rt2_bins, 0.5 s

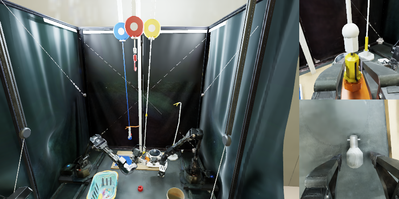R 47 -214 26, 5 19 -98, 98 -20 1, 50. L 44 -60 237, 89 -46 3, -46 -89 -2, 20. Camera -999 -168 1026, 96 6 -28, 6 -100 1

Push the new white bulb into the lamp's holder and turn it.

0 128 128 128 128 127 128 255 128 128 128 128 128 128 255
